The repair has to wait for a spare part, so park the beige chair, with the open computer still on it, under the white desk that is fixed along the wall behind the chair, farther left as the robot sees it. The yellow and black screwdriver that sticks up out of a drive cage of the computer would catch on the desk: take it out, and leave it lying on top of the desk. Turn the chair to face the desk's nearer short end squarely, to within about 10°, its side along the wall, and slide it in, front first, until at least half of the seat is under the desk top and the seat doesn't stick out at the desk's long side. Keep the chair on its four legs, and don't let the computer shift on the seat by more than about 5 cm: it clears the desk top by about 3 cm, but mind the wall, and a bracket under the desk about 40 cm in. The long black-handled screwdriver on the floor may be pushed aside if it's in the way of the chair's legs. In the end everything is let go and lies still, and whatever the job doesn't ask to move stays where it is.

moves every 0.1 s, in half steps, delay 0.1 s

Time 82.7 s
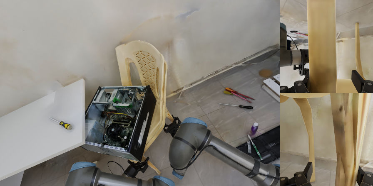C544 R458765421467509594593485534077 L411759353556524579418509556077

R500500500 L500500500
R510502502 L514500502
L508500501
L506500501
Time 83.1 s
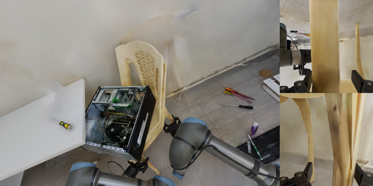C544 R458765421468509594593485533077 L411759353556524579418509556076

hold
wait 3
R500502498500496500500 L496502499
R499504496500494500500 L491504497502500498500
R495502495 L488502498
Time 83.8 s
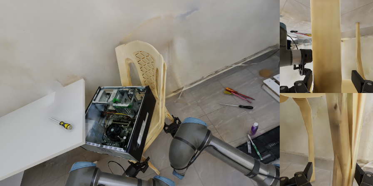C544 R458765421467509594593485534077 L411759353556524579418509556076

R491498495 L490500500
R485496494 L490498501
R483494496 L492498501
R483492496 L490498501
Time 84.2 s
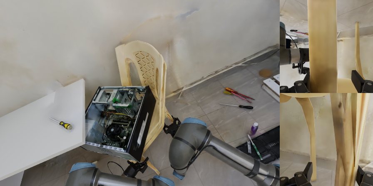C544 R457766420466509594592485535077 L410759353557523579418510556076

R481494495 L488498500
R481492493500496500500 L486498500
R481492493 L486498500
R480494491500494500500 L486498500
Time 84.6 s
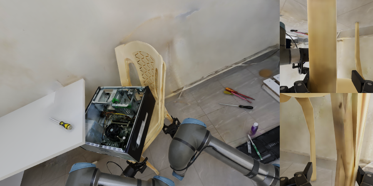C544 R456766420466509594592485535077 L408759353557523579418510556077

R478494491 L484498498502498500500
R478494491 L482498499
R478494491500494500500 L482498499
R500500500500500500500 L500500500
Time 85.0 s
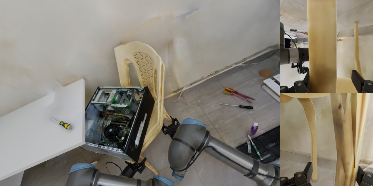C544 R455766419465510593592484537077 L406758352557522579418510556077

R500500500 L500500500
L512500500
L508502501
L508502501
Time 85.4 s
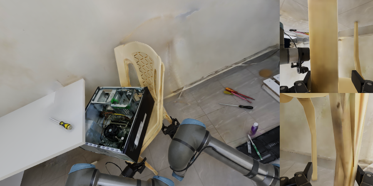C544 R455766419465509593592485536077 L406758352556522580417510556076

hold
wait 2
R504498489 L502494498
R509498478 L500490498502500498500
R529494461498496500500 L499482496504500497500
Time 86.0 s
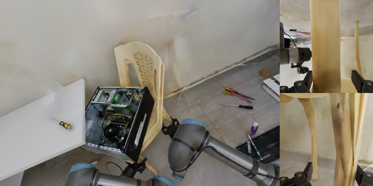C544 R455766418465510593592484536077 L407758352556522580418510556076

R543486453498492502500 L497482496506498497500
R574482467497484507500 L497480496
R592482490495478509500 L497482496504498497500
R605482512493472509500 L498488498
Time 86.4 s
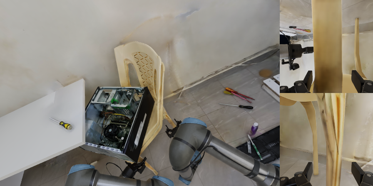C544 R464765411458510590589487543077 L407755352556519581417510555076

R600480519493470509500 L500494498
R582470536491464509486 L496500501
R564460547491458507486 L494502503
R535450559491452505470 L490500503
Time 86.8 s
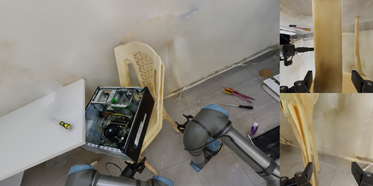C544 R481761415440512579579495561070 L407754352556518581417510555076

R519448560492450503482 L492498503
R505458548494462503478 L492496503
R505470532496476501492 L492496503
R502486514498490500494 L490498501
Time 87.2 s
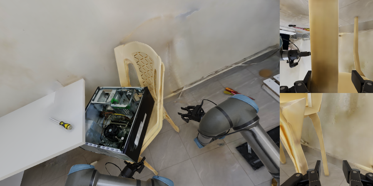C544 R484754425420514559559500581043 L406754352556518581417510555076

R503490508 L488498502
R500494502 L484496500502496500500
L482496501
L480496501
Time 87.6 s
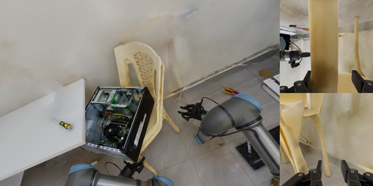C544 R484753426418515556557500582040 L405754352556518581417510556077

L480498503
R500500500 L500500500500500500500
L500500500
L518500499
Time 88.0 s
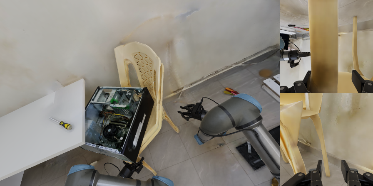C544 R484752426418514556557500582040 L403754352556517581417510555077

L510500500
L508500501
hold
hold
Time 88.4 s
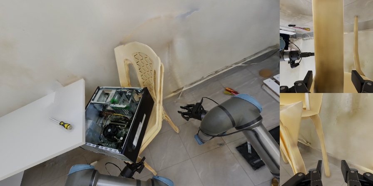C544 R484752426418514556557500582040 L405754352556517581417510555076

hold
L498502498500494500500
L493504497502488500500
L489506494502480498500
L487508494502478500500
L489508494502478500500
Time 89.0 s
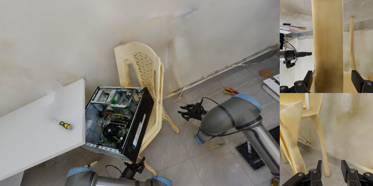C544 R484752426418514556557500582040 L404755352549516585413510548076

L491506495502482500500
L491502497502490498500
L492500499
L492500499
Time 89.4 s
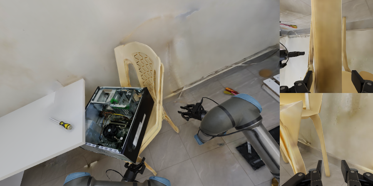C544 R484752426418514556557500582040 L403756351541515590409510540076

L492500499
L492500499500498500500
L492498499
L490498500
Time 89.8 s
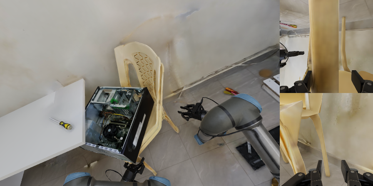C544 R484752426418514556557500582040 L401756351541515590409510539076

L492498499
L490500500500498502500
L488498500
L484498500
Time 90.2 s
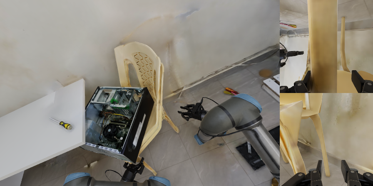C544 R484752426418514556557500582040 L401756351540515590409510539076

L482498501500496502500
L480498501
L478498501500494500500
L474496500500494500500
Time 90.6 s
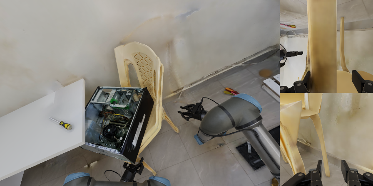C544 R484752426418514556557500582040 L400756351540516590408510539077

L472496502
L472496502500494502500
L474496502500494502500
L472496500500494502500
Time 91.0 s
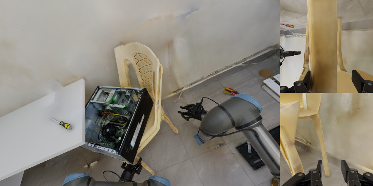C544 R484752426418514556557500582040 L397756351538516591408510537077

L468496501502494500500
L500500500500500500500
L500500500
hold
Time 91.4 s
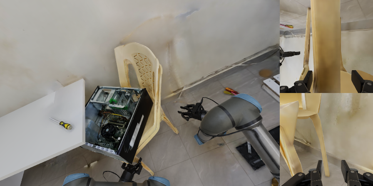C544 R484752426418514556557500582040 L396756351537516591407510536076

L506498499
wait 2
L494500499
L490500498502502500500
L488500498
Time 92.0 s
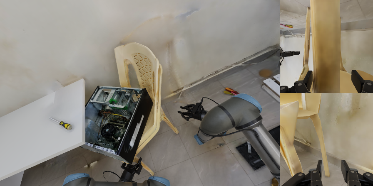C544 R484752426418514556557500582040 L396756351537516591407510536076

L490500498
L492500499500498500500
L490498500
L486498500
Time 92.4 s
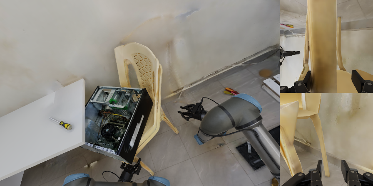C544 R484752426418514556557500582040 L395756350538515591408510537077

L484498500
L484498500500496502500
L484498500
L482498501
L480498501500494500500
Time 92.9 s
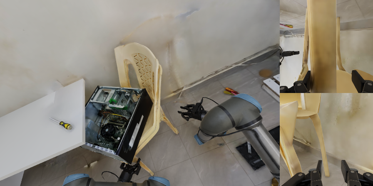C544 R484752426418514556557500582040 L394756350538516591407509537077

L478496501
L500500500500500500500
L500500500
L510500499
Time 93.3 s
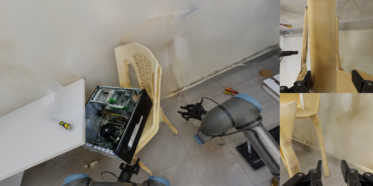C544 R484752426418514556557500582040 L393756350537516592407510536076

L506500499
hold
hold
hold
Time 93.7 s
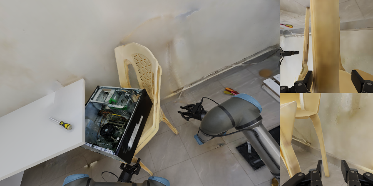C544 R484752426418514556557500582040 L394756350538515591407510536076

hold
L504504499
L508510497498504500500
L512530498496510503500
L510548499494516503500
L510562502492520503500
L507564503492522503500
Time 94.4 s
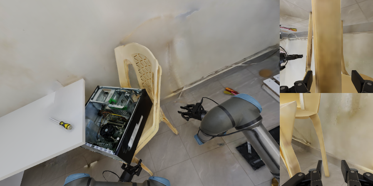C544 R484752426418514556557500582040 L396761350543518588410509542076

L505550503492518503500
L504536501496512503500
L498514502
L494504501
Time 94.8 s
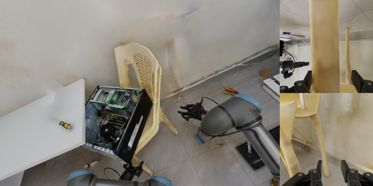C544 R484752426418514556557500582040 L396770350551522583414509551076

L490496501
L490496501
L490498501
L490496501
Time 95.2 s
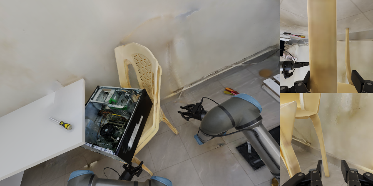C544 R484752426418514556557500582040 L396770350552522582415510551076

L488496502
L486494502
L486494502
L484494502
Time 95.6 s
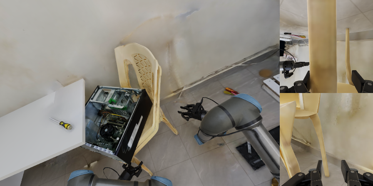C544 R484752426418514556557500582040 L395770350553522582415510552077

L484494502
L482494503
L482492503500496502500
L480492503
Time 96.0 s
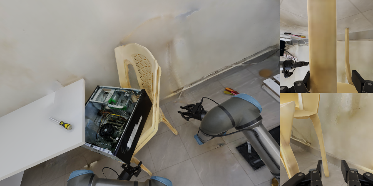C544 R484752426418514556557500582040 L393769350553522582415510552077

L478492503
L476492504
L474490502502496500500
L474490502
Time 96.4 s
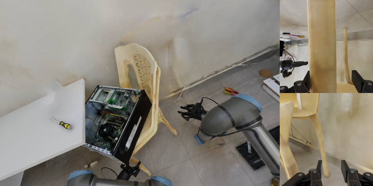C544 R484752426418514556557500582040 L392769350552523582415509551077

L472490504
L500500500500500500500
L500500500
L524508496
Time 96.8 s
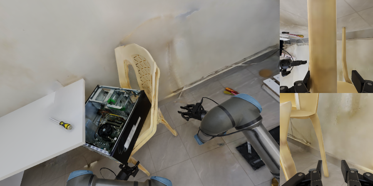C544 R484752426418514556557500582040 L390768350552522583414510551076

L514504500
L506502501
hold
hold
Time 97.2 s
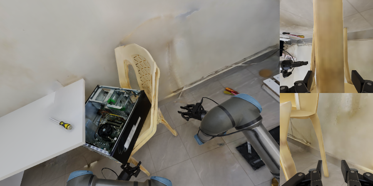C544 R484752426418514556557500582040 L392769350551522583414509551076

L492500503
L485500508500498500500
L483500507
L488498504
L492498501
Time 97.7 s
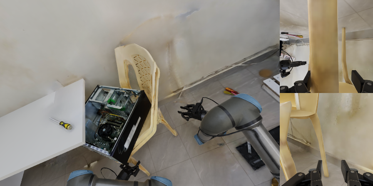C544 R484752426418514556557500582040 L390769351551522583414509550076

L492498501
L490496501
L490496501
L486494502500496500500
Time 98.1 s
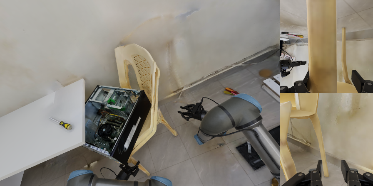C544 R484752426418514556557500582040 L389769351551522583414510550076

L486494502
L484494502
L484494502
L482494503
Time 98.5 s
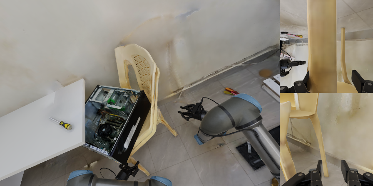C544 R484752426418514556557500582040 L388768351551522583414510550077

L482494501
L484494502502496500500
L484494502
L500500500500500500500
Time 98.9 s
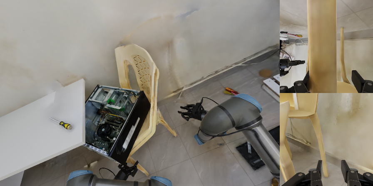C544 R484752426418514556557500582040 L387768351550522584414510549076

L500500500
L514504498
L512504498
L508502499
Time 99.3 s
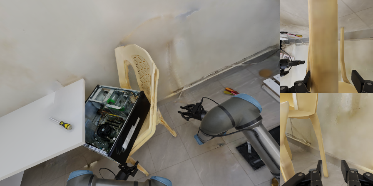C544 R484752426418514556557500582040 L388768351550522584414510549076

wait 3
L494498501
L486498502502498502500
L478494503
L476492502504496501500
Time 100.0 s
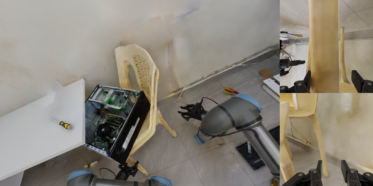C544 R484752426418514556557500582040 L387768351550522584413510549076

L470490503
L460486504504494499500
L500500500500500500500
L500500500
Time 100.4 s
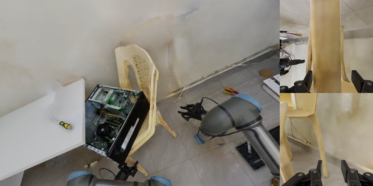C544 R484752426418514556557500582040 L387768351550521584413509549076

hold
L510500499
hold
hold
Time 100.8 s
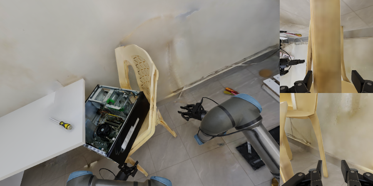C544 R484752426418514556557500582040 L387768351550521584413509549076

L492500501
L484500502
L482498503
L488498502
L492498501
L490496500
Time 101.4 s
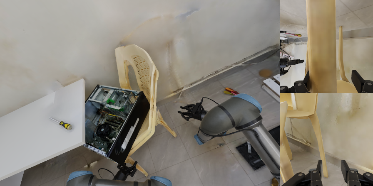C544 R484752426418514556557500582040 L385767351550521584413509549076

L488496500
L486494500500496500500
L484494500
L484494500
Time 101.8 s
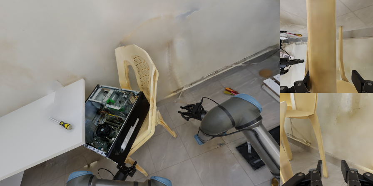C544 R484752426418514556557500582040 L384767350550521584413510549077

L484494500
L484494500
L482492501502496502500
L500500500500500500500
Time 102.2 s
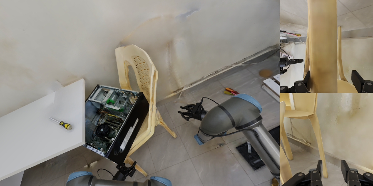C544 R484752426418514556557500582040 L383767350549521584413510548076

hold
L516506502
L512506502
L510506502
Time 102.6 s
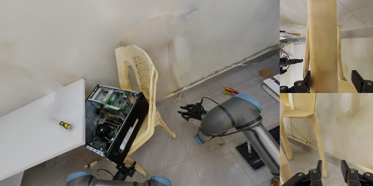C544 R484752426418514556557500582040 L383767350549521585413509548076

L502502502
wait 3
L502492500
L502486500
L502474502
L500470502
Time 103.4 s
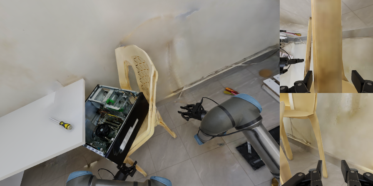C544 R484752426418514556557500582040 L385766350549521584413510548076

L499468504
L499474504
L494484503
L492492501
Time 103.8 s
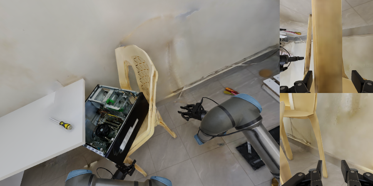C544 R484752426418514556557500582040 L385762351549521584413510548076

L490496500
L490496500
L490498500502498502500
L490498500
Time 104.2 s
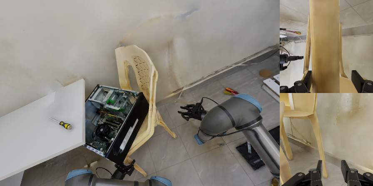C544 R484752426418514556557500582040 L383761351549521584413510548076

L490498500
L492498499
L490498500
L490500500500498500500
